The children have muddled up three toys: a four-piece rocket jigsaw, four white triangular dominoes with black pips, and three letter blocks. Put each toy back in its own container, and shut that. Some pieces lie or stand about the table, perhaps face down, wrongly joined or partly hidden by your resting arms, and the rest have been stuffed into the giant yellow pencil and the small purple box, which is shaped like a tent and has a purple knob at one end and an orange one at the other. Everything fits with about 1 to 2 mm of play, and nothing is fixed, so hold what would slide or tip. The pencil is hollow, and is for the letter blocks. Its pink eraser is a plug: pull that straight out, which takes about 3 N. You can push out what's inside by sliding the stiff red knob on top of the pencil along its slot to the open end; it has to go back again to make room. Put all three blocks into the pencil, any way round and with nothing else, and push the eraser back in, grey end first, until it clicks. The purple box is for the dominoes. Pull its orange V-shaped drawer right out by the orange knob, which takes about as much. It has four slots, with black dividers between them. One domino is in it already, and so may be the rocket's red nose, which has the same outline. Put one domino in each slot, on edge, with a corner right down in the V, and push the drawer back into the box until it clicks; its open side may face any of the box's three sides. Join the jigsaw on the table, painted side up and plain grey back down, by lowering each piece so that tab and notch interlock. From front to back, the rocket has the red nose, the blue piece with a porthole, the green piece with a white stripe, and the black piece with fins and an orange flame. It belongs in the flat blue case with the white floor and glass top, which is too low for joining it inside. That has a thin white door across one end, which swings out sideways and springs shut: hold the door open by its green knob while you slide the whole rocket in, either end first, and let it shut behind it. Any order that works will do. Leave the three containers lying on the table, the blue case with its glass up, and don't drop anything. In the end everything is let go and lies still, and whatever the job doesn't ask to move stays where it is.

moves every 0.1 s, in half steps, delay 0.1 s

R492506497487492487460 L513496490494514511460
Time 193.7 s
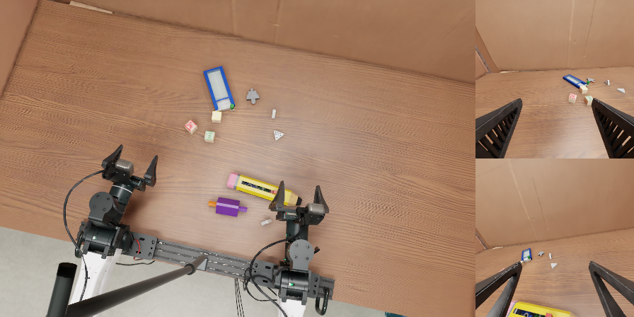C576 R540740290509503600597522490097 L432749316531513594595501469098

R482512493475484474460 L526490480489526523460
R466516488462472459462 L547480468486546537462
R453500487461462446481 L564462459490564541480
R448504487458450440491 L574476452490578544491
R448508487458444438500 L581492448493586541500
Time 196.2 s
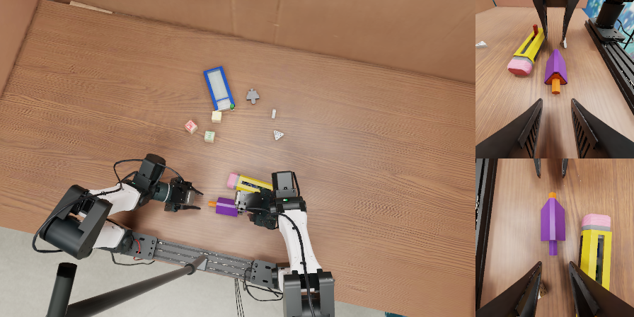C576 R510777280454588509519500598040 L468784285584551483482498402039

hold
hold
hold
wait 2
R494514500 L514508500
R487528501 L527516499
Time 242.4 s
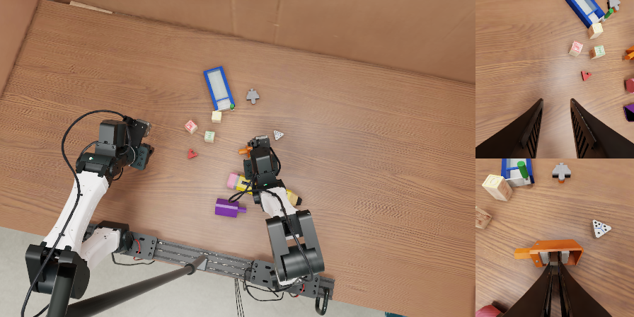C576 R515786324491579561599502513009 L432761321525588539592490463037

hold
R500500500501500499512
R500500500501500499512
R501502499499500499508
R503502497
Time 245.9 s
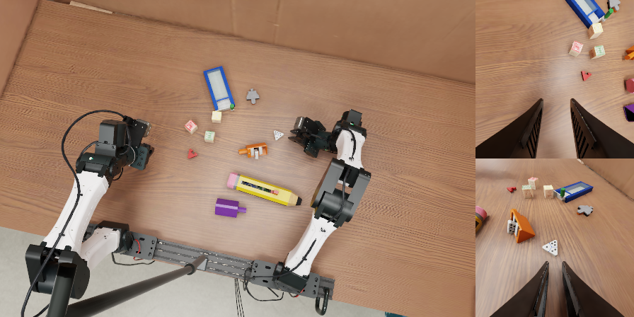C576 R544782339425558531536497593020 L432761321525588539592490463037

R482504493497500511500
R487504493497500508500
R494504494
R497502497
hold
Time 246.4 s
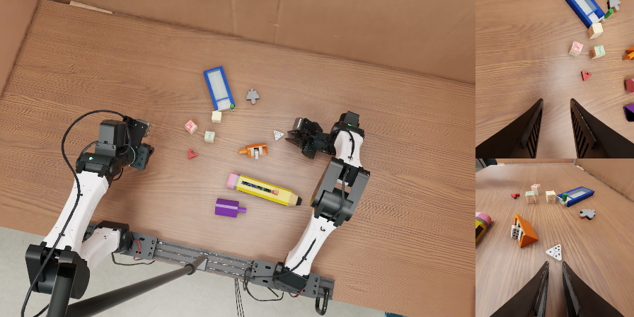C576 R541783338422554530536500593020 L432761321525588539592490463037

hold
hold
hold
R490508504499500499534
R477514508499500499534
R467520510497498497516
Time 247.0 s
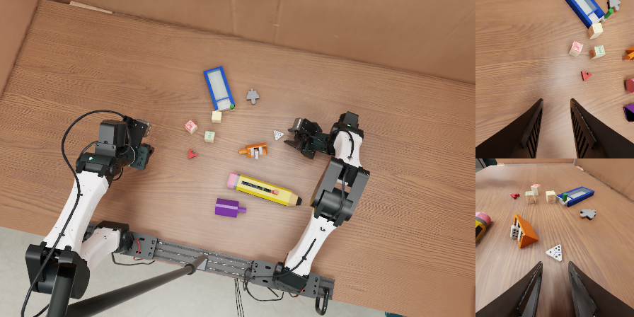C576 R541783338422554531536499593046 L432761321525588539592490463037

R465522510
R470522510
R475524506493504499500
R486520500492504500500
R494512497492504500500
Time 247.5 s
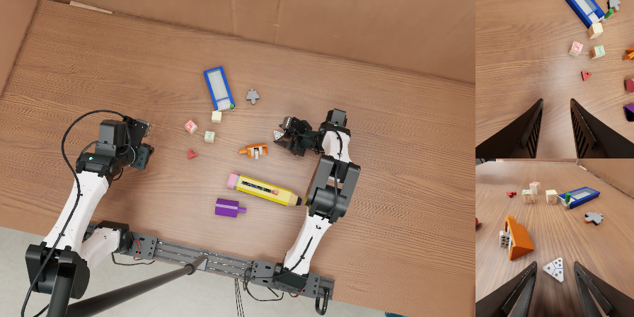C576 R533787341421554530534498594054 L432761321525588539592490463037

R503506500
R504506501
R504506501
R504506501
R504504501
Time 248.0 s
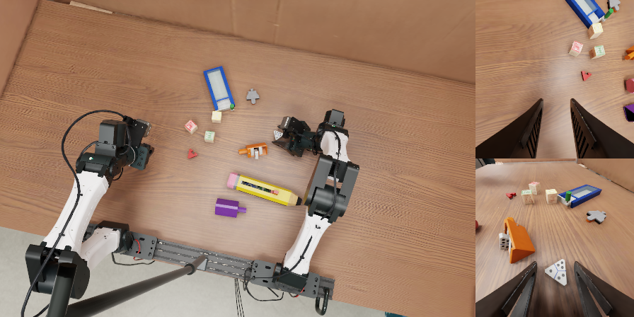C576 R533787341421554530536500593054 L432761321525588539592490463037

R504504501
R503502500
hold
hold
hold
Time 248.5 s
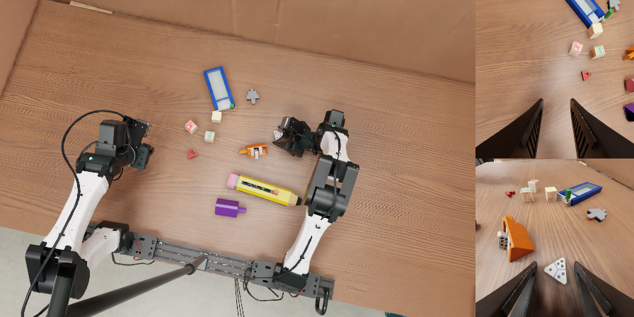C576 R533788341422555530536501593054 L432761321525588539592490463037

R501498501500500500469
R501498501500500500469
R500478500500500500485
R500456500500500500495
R499448504496494482495
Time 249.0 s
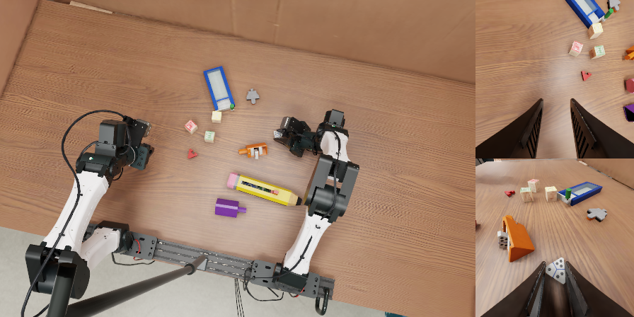C576 R533788340422555529536502593029 L432761321525588539592490463037

R500442514493486462495
R500446531495478435505
R501452538496470419500
R507464535496468408500
R515476533496468402500
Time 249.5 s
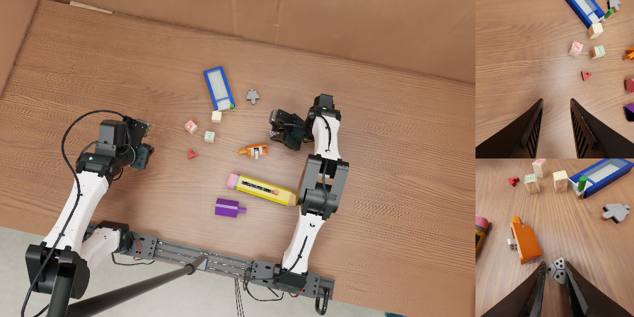C576 R529783341437577510525509596029 L432761321525588539592490463037

R521490527496470400500
R524504524495474398500
R530510521496474397500
R531506523501474398500
R532496527508472397500
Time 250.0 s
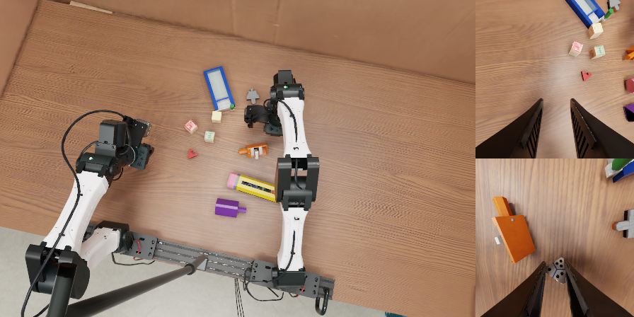C576 R525781345490599496505504600029 L432761321525588539592490463037

R532486530513472397500
R532490530516474405500
R532494530519476414500
R534508526516486439500
R534522514509494460500
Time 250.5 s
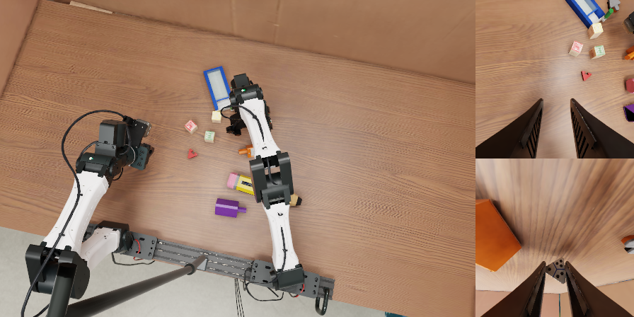C576 R523784349543590506486500599029 L432761321525588539592490463037

R530520502502498476500
R524510499499498484500
R517500497500498489500
R513500499500500492500
R511500497499500493500
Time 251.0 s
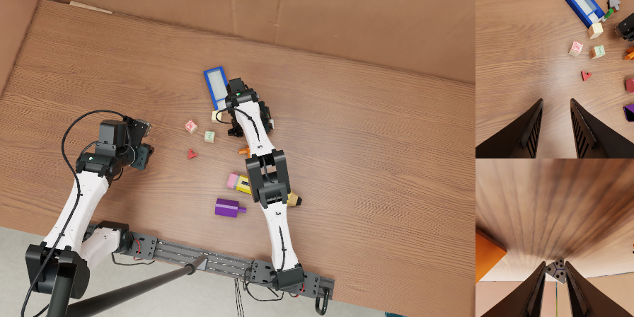C576 R526787350552585509484499599029 L432761321525588539592490463037

R510500499
R508500500
R507500499
R506500500
hold
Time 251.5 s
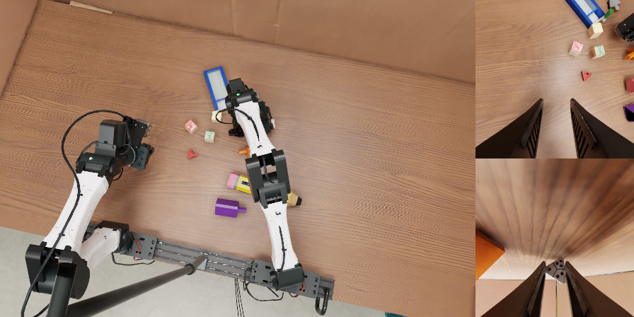C576 R526787350554584510484499599029 L432761321525588539592490463037

hold
hold
hold
hold
R500500500500500500534
R500500500500500500534
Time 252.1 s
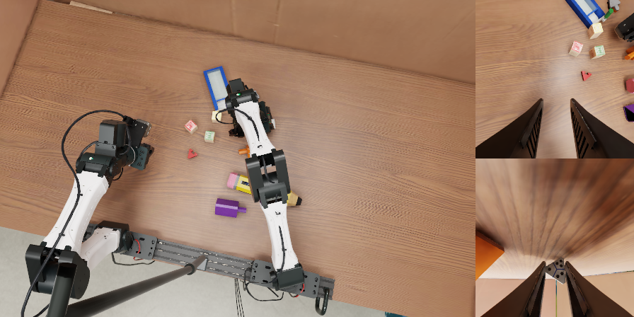C576 R527787350554583510484499599036 L432761321525588539592490463037

R500500500500500500518
hold
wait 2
R496486507
R491474511
R487452515
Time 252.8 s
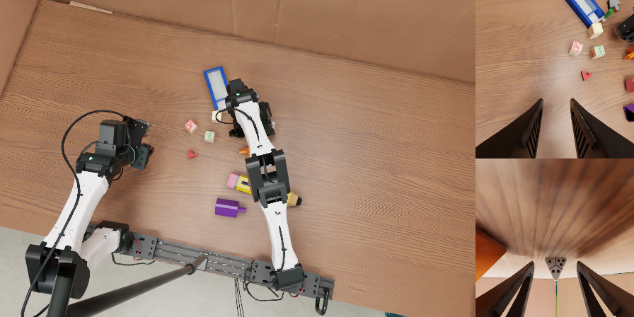C576 R527787349555583508484502599061 L432761321525588539592490463037

R483436517506500503500
R480424511514508509500
R476422507520516514500
R482442496532536527500
R486448500549554538500
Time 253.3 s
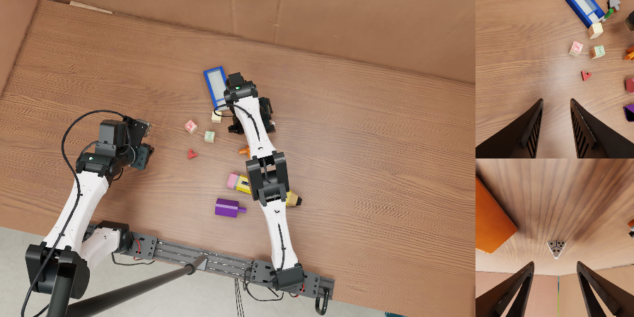C576 R526779349554584505488501599061 L432761321525588539592490463037

R493452490555566547500
R502452484553572551500
R509456480551576557500
R507460479548576557500
R502462476545576560500
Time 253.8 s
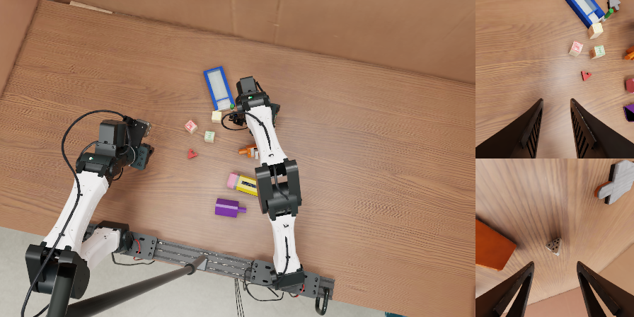C576 R527777347537592516529473592061 L432761321525588539592490463037

R499462479545576562500
R499462479542576565500
R499462479541574567500
R497462480538572570500
R496462479536570571500
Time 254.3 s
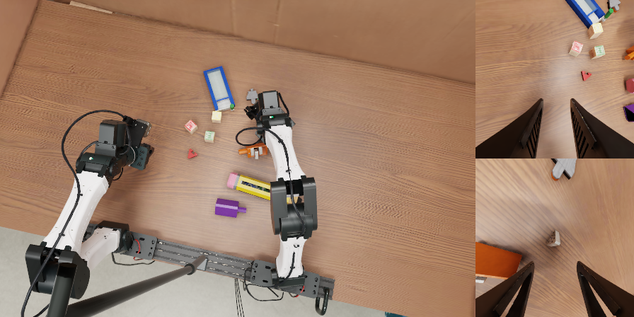C576 R530777343516594529576469558061 L432761321525588539592490463037

R496466482534566571500
R496470484531564571500
R487490499522544554500
R480508511514526537500
R479502513508510523500
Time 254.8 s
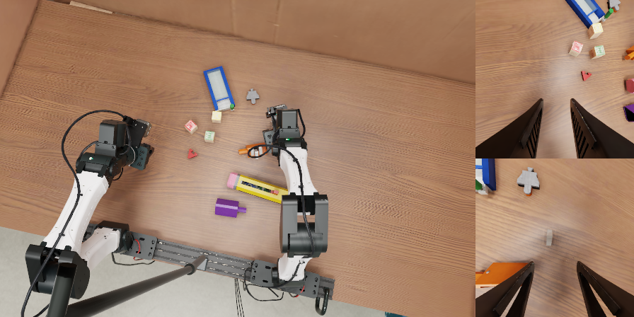C576 R532778340499589545598492520061 L432761321525588539592490463037

R486498506503504514500
R489498500500502511500
R490494501501500510500
R492494500501500507500
R492494500501500507500
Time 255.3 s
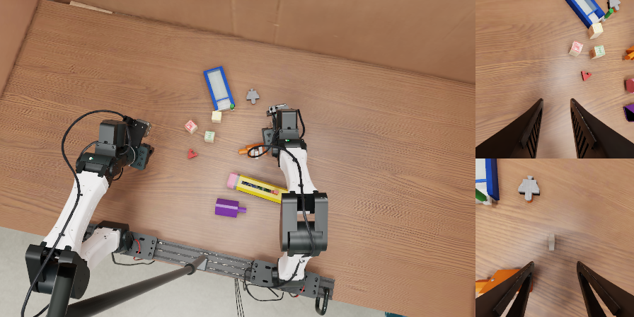C576 R531779341496589546599496516061 L432761321525588539592490463037

R494494500503500506500
R496494501
R499494501
R501492501
R501492501
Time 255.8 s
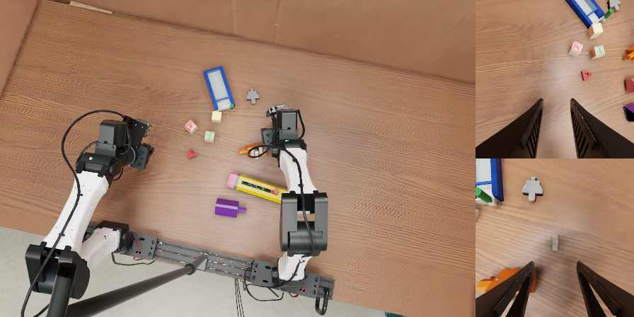C576 R530779341493588546599499517061 L432761321525588539592490463037

R501492501
R503492503
R503492503
R503492503
R501492501
R501492501
R501494501
R501494501
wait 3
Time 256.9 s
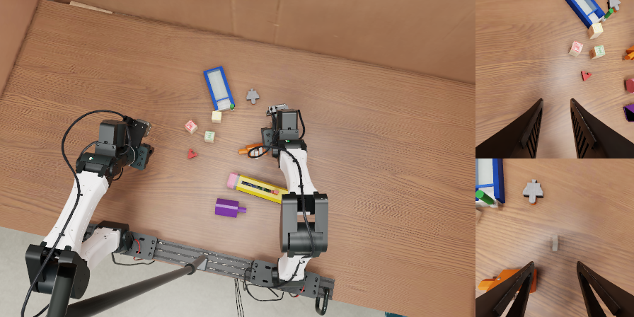C576 R530778341493588547599499517061 L432761321525588539592490463037

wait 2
R500510511500502500475
R498522524500504500475
R497534531499506501488
R496550535496504501500
R494554534
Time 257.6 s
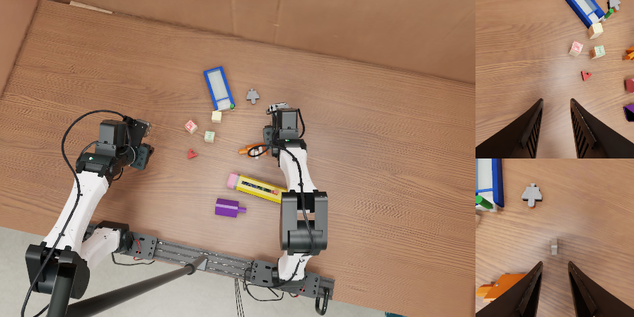C576 R530780344493587548599500515037 L432761321525588539592490463037

R494550534
R494534528
R494522520
R494514517
R494512517
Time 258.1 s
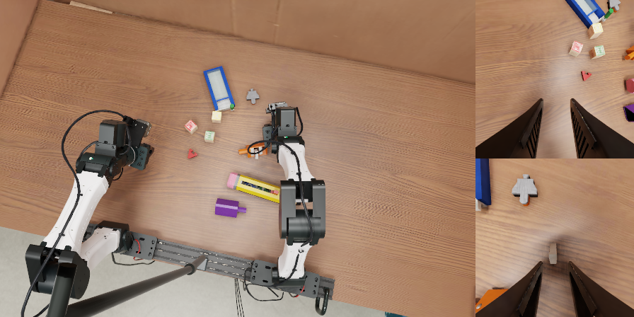C576 R530785346493588547599501514037 L432761321525588539592490463037

R494512517
R494514517
R496514510
R497510506
R497504503
hold
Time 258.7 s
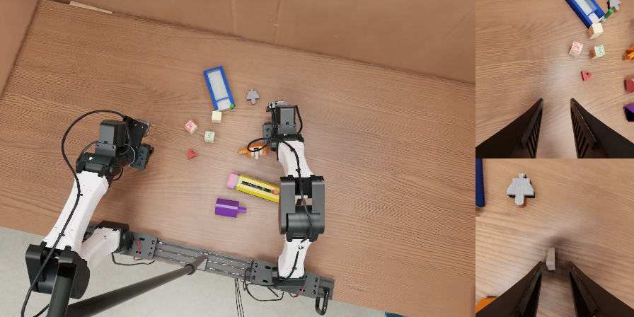C576 R530787348493588547599500514037 L432761321525588539592490463037

hold
hold
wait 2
R497500500500500500470
R497500500500500500470
R500482500500500500487
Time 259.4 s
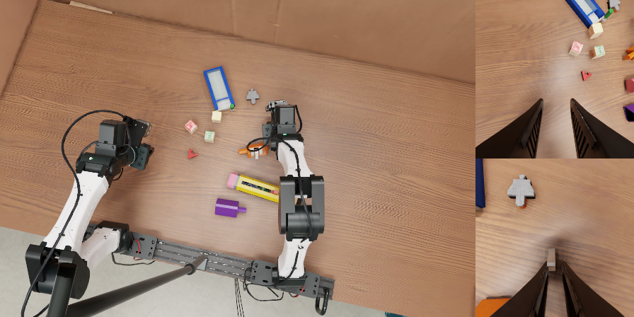C576 R530787348494588547599500514015 L432761321525588539592490463037

R501464499
R497444477
R493424459
R486416421507498501500
R481428384506496503500
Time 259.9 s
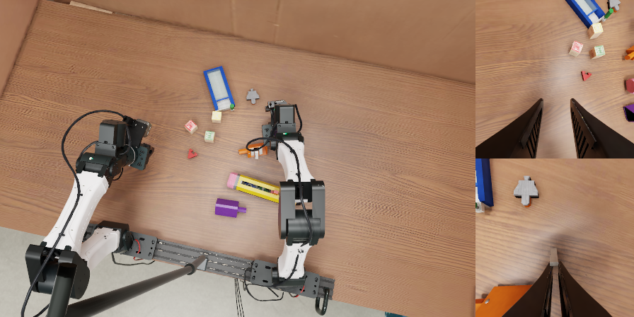C576 R529781345493589546599500514009 L432761321525588539592490463037

R480466357
R480492351
R481518384
R483532421500500503500
R489540463
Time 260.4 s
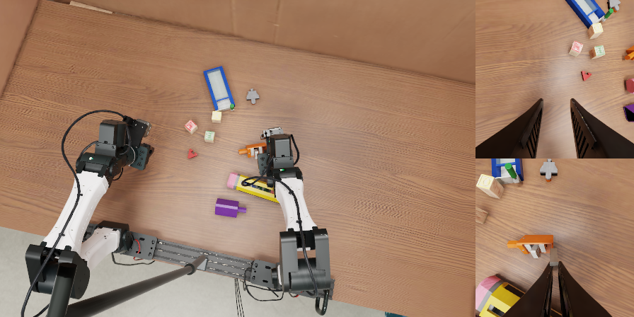C576 R524776322491588548599501516009 L432761321525588539592490463037

R493540482
R497526491
R502526482493500499500
R503518480493500499500
R504514482
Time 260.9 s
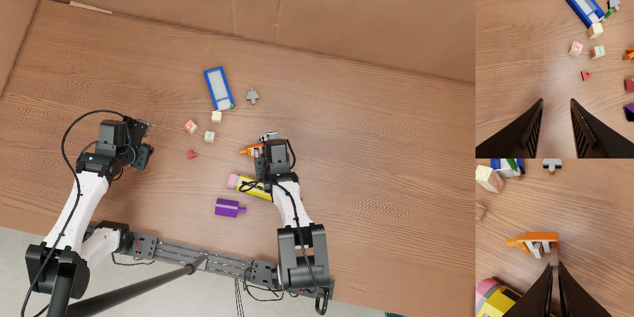C576 R523780321491587549599502516009 L432761321525588539592490463037

R503514483
R503512483
R503512483
R503512483
R503508489
R501502496
hold
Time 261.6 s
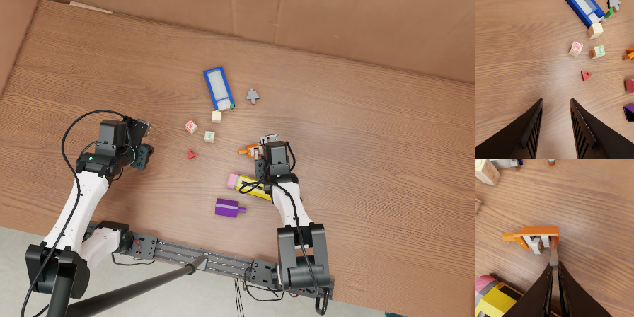C576 R523782319491588546599502516009 L432761321525588539592490463037

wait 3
R497500503501502499500
R494502506501504496500
R496504513
R497508520
R500508528
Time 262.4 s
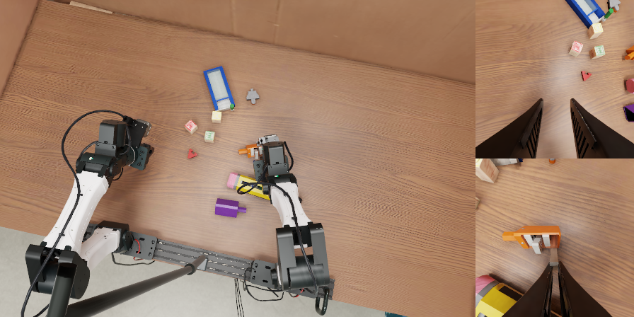C576 R522783319493589545599500516009 L432761321525588539592490463037

R497502537
R496490538507502501500
R496482535510502501500
R497482531508502500500
R497484528507502501500
